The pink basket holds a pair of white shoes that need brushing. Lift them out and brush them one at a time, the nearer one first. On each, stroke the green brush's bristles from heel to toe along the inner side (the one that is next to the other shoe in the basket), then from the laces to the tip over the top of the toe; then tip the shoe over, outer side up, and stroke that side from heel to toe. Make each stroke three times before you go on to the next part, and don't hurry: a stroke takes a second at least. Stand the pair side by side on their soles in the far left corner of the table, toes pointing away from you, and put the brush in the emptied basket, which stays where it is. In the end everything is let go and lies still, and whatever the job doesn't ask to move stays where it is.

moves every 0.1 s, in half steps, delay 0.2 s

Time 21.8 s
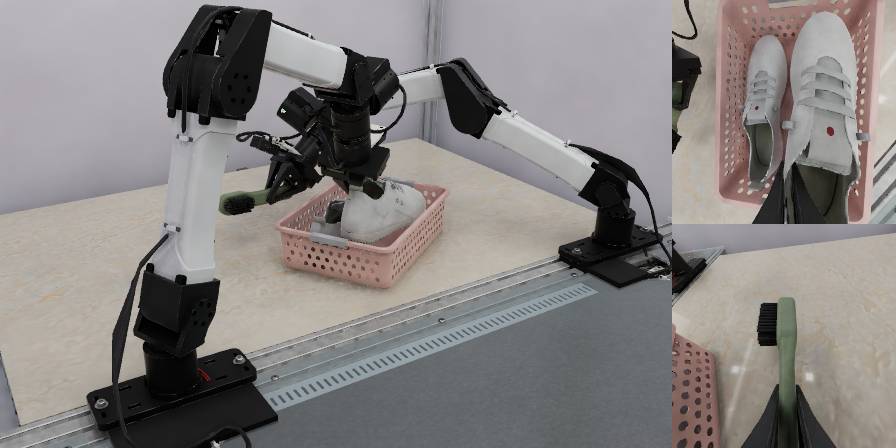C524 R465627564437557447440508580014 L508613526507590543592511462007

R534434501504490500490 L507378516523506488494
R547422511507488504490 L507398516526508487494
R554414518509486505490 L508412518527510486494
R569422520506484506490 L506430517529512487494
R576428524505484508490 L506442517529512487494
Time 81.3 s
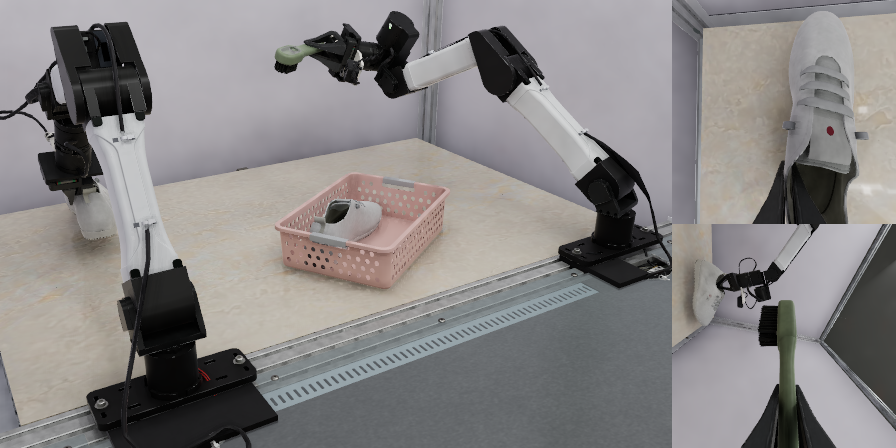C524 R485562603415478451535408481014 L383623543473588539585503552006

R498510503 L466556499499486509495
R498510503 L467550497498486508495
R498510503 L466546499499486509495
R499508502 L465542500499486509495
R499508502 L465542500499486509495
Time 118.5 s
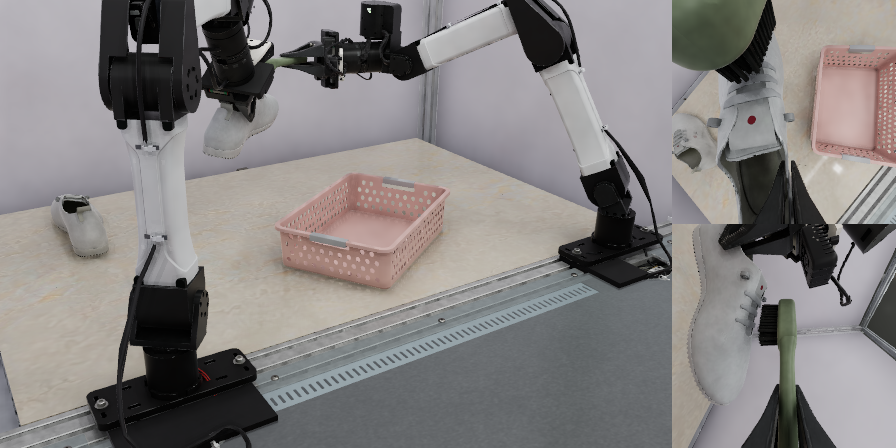C524 R476562573406495467503400505014 L464582532510584553595508469006

R499492497
hold
hold
hold
hold
hold
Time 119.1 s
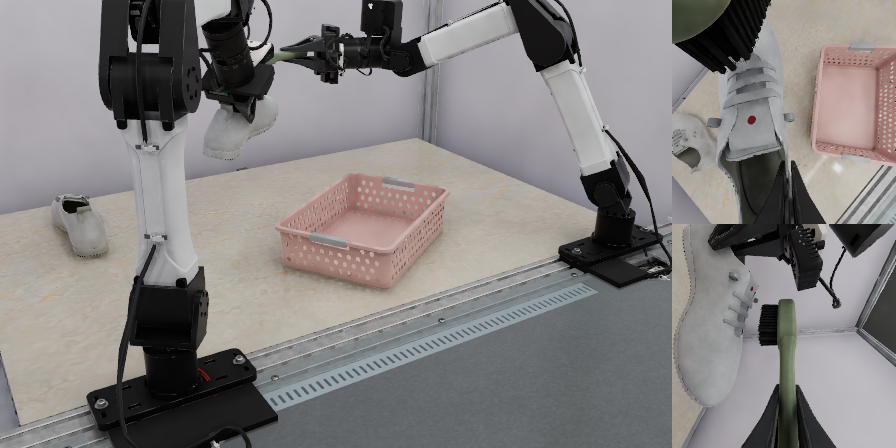C524 R476560572406494467505400504014 L464583531510585552595508469006

hold
R494532499498500496490
R488560500497500494490
R487578499496500491490
R483610501494500487490
R476642505491500481490
R474656508490500478490
R484636528492498479490
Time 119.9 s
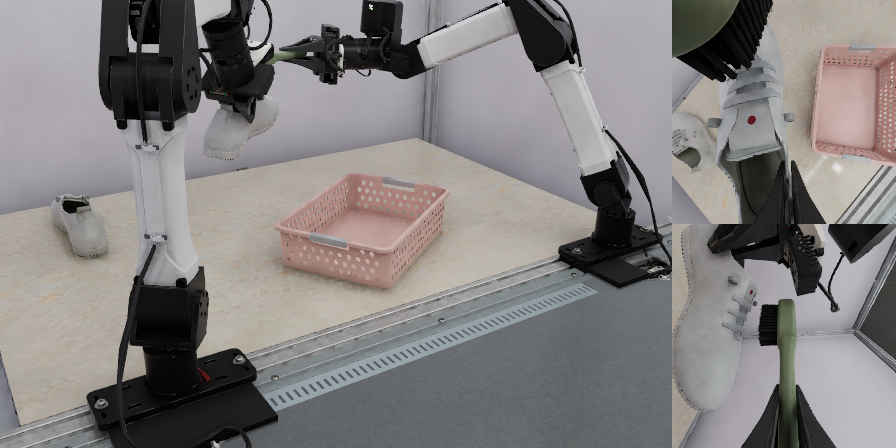C524 R475561571406493466507400503014 L464583531510585552595508469006

R494612545493498480490 L502496501
R498604566492498479490 L503490506
R499602581491496481490 L502490508
R500598586482496483490 L502490508
R503592578478496487490 L503490506
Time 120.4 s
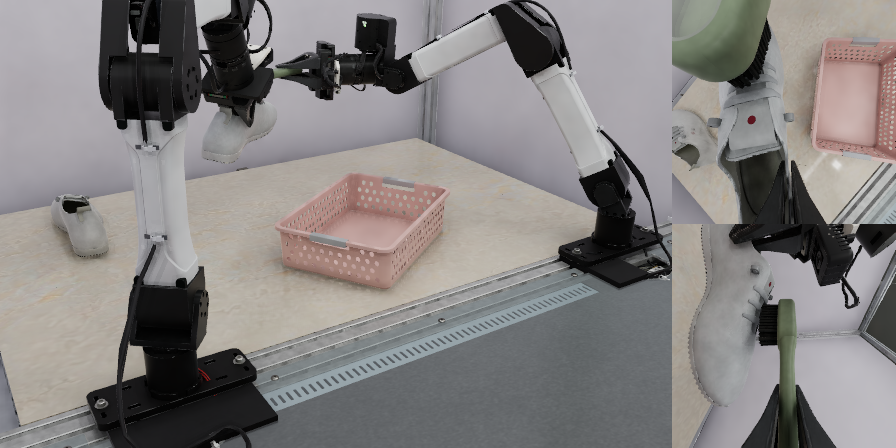C524 R473568574407493463506400504014 L464584530509586551595508470006

R502582559473494491490 L501490505
R502574548471494494490 L502492504
R503574546468494495490 L501492503
R505574547467496497490 L501492503
R505572547465496496490 L501494503
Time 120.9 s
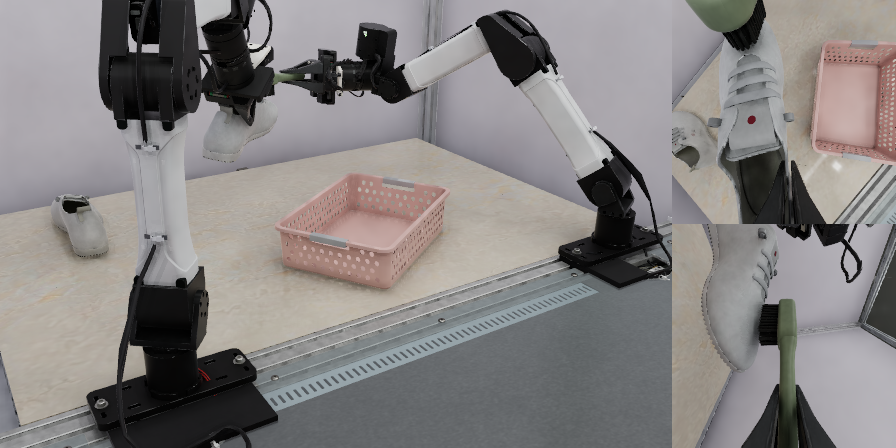C524 R474572584409489461506401512014 L464584531509585551595508470006

R504570544465498496490 L499494502
R505570542467498497490 L500494500
R505568542466498499490 L500494500
R505574550464498498490
R506578557464500495490
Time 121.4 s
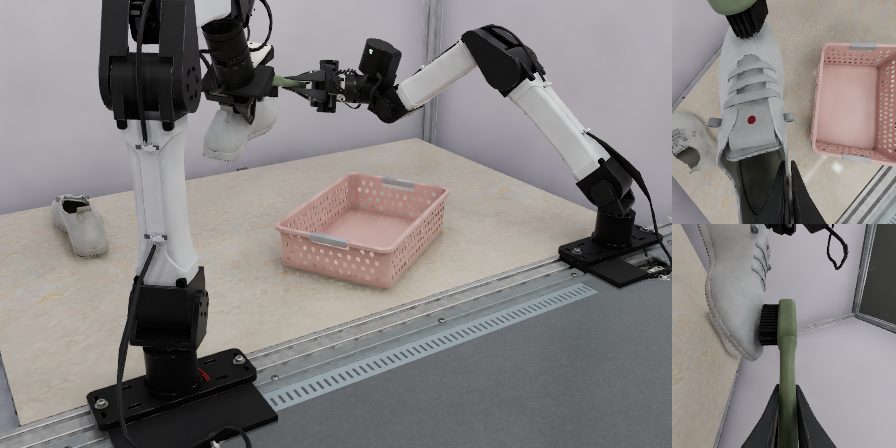C524 R475576589411480460509404526014 L464583531509585552595508470006

R510538554475502492490
R514494550487506490490
R512468519504510486490
R508452491513516482490 L499504497
R501450454525518482490 L499508497
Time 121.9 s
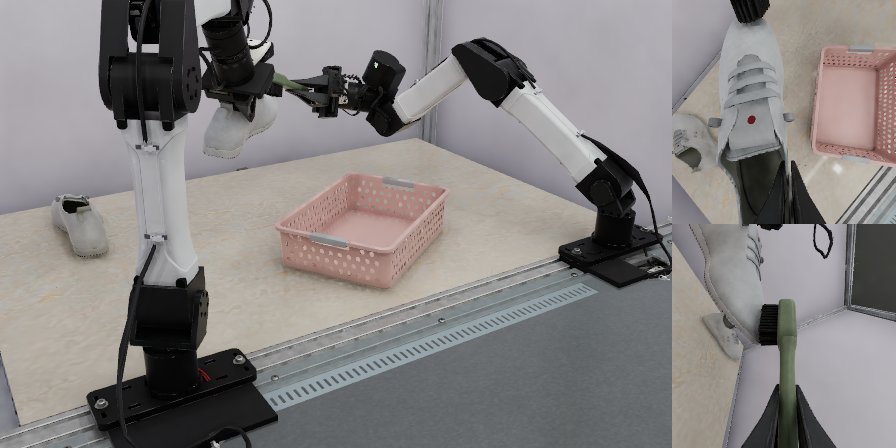C524 R477579595411475461511407536014 L464582532510584553595508470006

R495466437529520482490 L499508495
R484508449520518482490 L498508496
R476546451517518475490 L499508495
R476566458517522471490 L499508497
R481566473515522471490 L500508496
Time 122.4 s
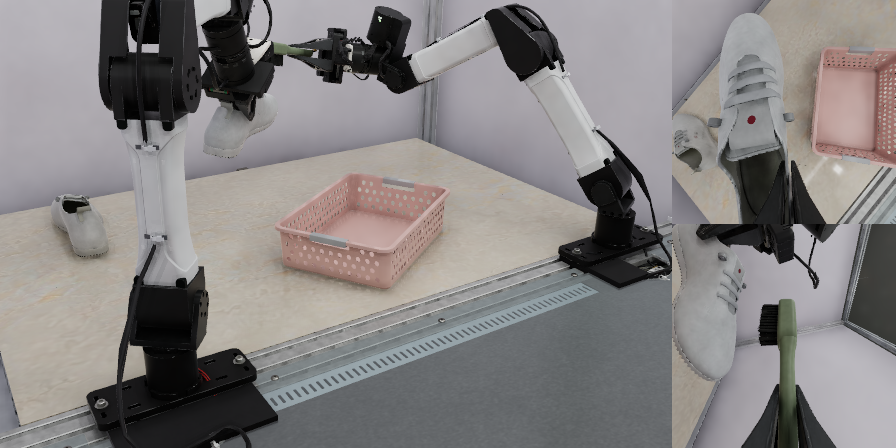C524 R478560581410483460512402516014 L464582532510584553595508470006

R484552465516518481490 L499508497
R480548451515510490490 L499508497
R480584467506508485490 L499506497
R482618492496506479490 L499506497
R487622513493508477490 L499506497
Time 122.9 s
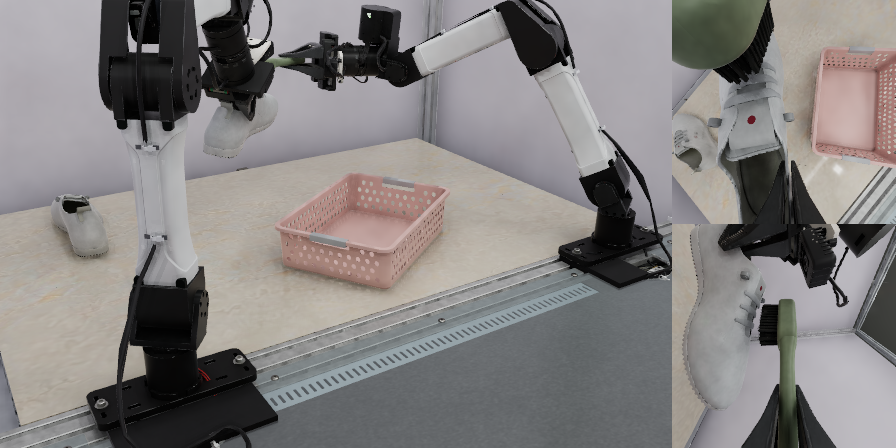C524 R474564570407492463507400504014 L464582532510584553595508470006

R493618540494506475490
R495616560494504475490
R497614575492500474490 L501498505
R498614590489498475490 L501496505
R500608591482498480490 L501496505
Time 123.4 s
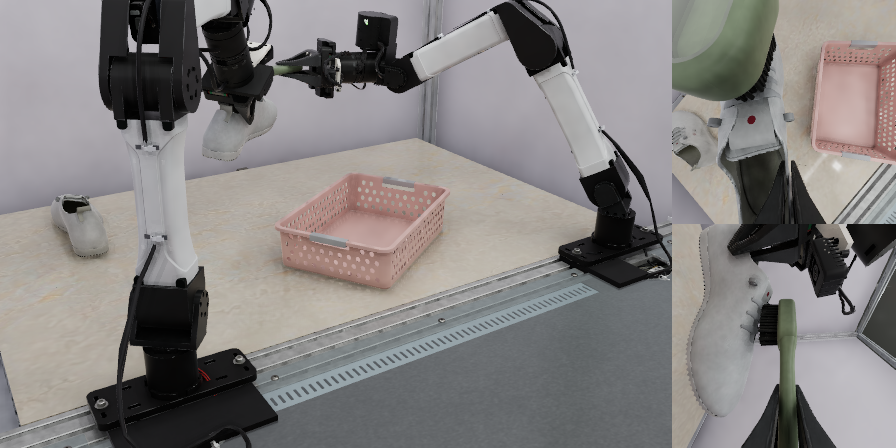C524 R474566571408492463507400503014 L464583531509585551595508470006

R501598577477496484490 L501496505
R501588557471494490490 L501496503
R500580547469494493490 L501498503
R502580548466496494490
R503580553466498494490
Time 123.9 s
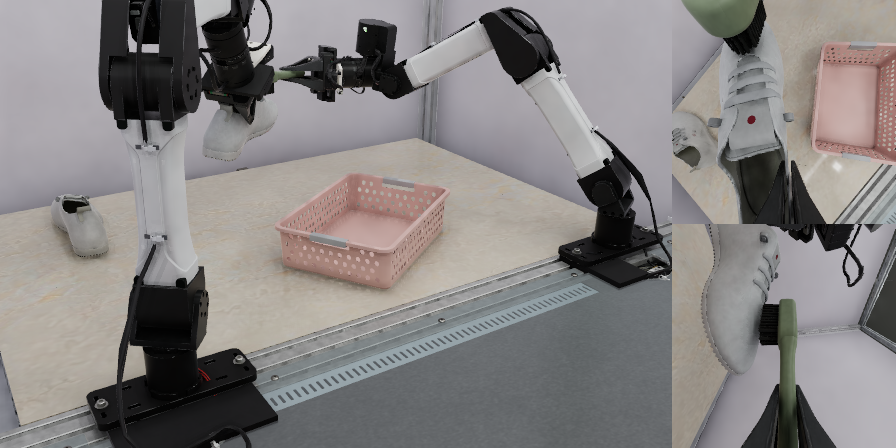C524 R474571583408491461507401509014 L464583531509585552595508469006

R504578551466498494490
R505576547465498496490
R504576544465498496490
R505576542465498496490
R505578550464498495490
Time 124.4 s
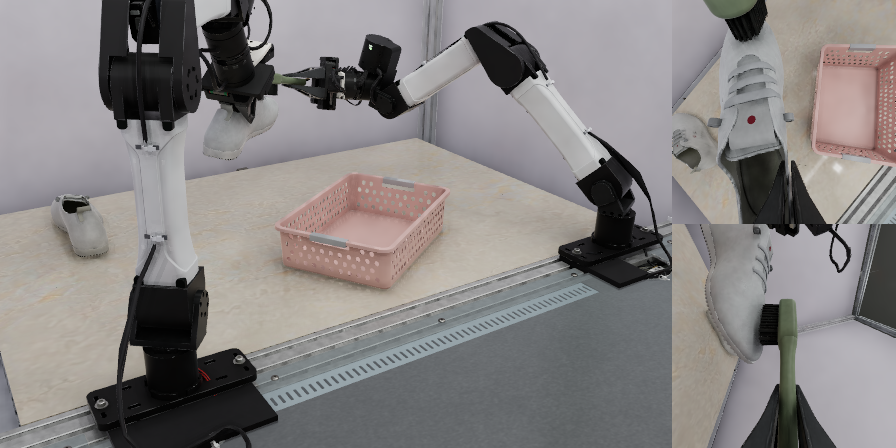C524 R475575589410481460510403523014 L464583531510584553595508469006

R506582557464500495490
R509540556475502492490
R514496550486504489490
R512468519502510485490
R508450491513514482490 L499502495
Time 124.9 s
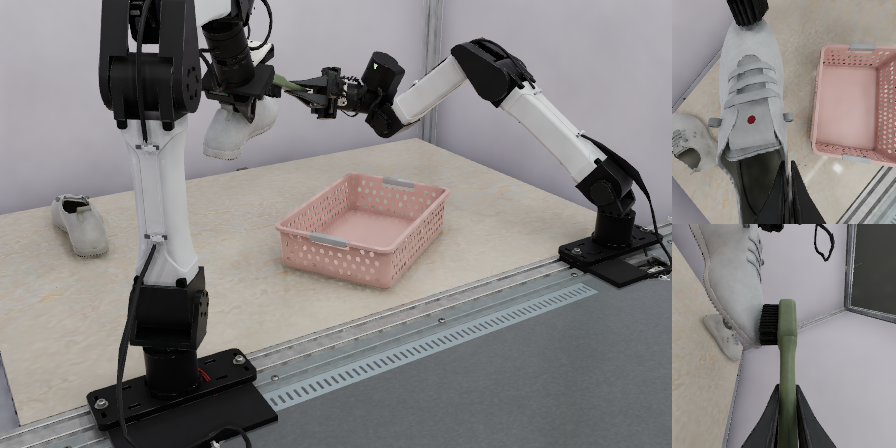C524 R476579594412474461512407535014 L464583532510584553595508469006

R500448456525518482490 L499502495
R494464436529520482490 L499504495
R482510448520518482490 L499504495
R476548451517520475490 L499504495
R476566458517522471490 L499504495
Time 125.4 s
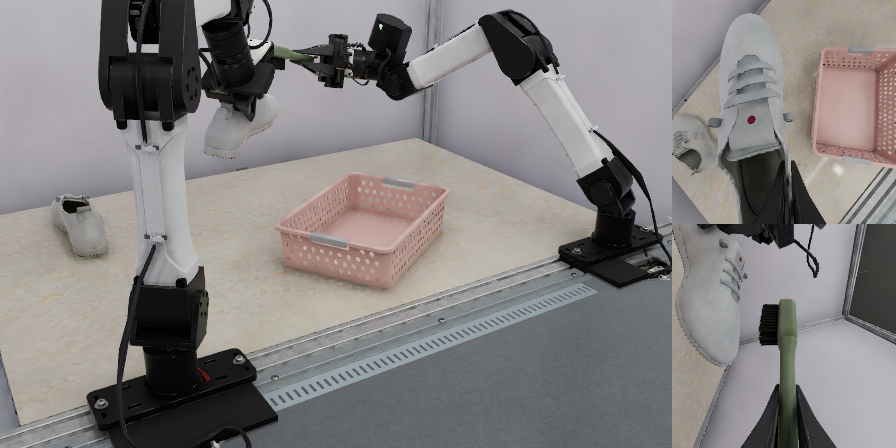C524 R479562587410480461512403520014 L464582532510584554595509469006

R483566474515522471490 L499504495
R484552465516516481490 L500504496
R480548451515510490490 L499502497
R480586467506508485490
R481618489497506477490
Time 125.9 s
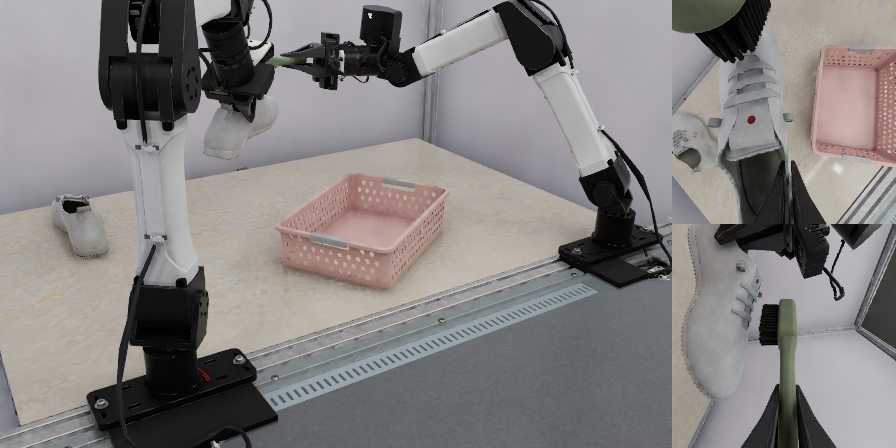C524 R475562573407491464508400506014 L464583531510584553595508469006

R487620513493508477490
R493612540493506477490 L502496508
R497612561494504475490 L502494508
R500612579491502476490 L501494510
R499608592490500478490 L503494511
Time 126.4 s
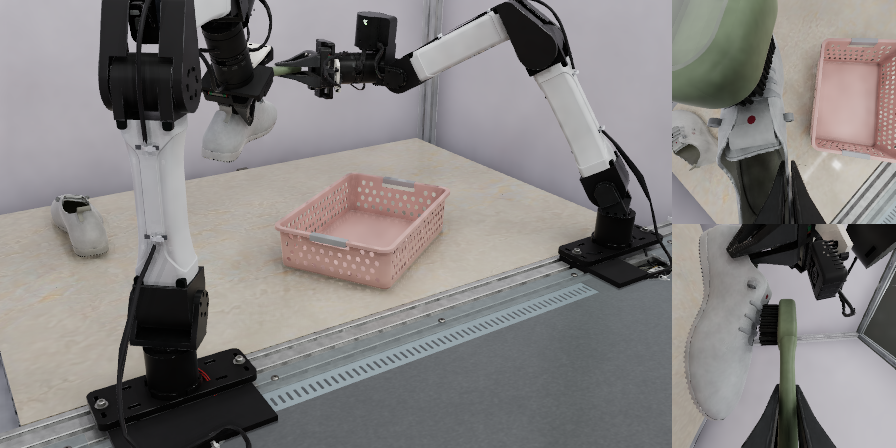C524 R473566569408493463507400504014 L464583530509586551595508469006

R499600588482498483490 L501494510
R500590574478496487490 L502494508
R501582557473494491490 L501496505
R502576548469494493490 L501496505
R502578548468496495490 L500496504
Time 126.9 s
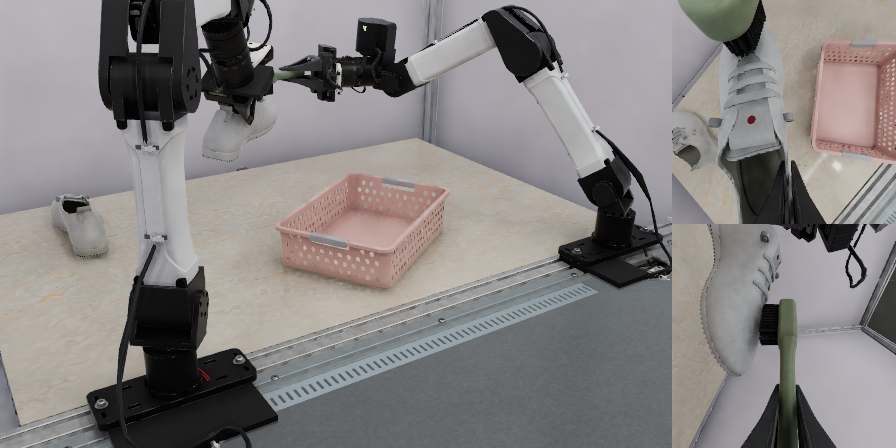C524 R474570582408492462506400507014 L464583531509585551595508469006

R503580550466496494490
R504578549465496496490
R505576547465496496490
R506576545465498496490
R507576544465498496490
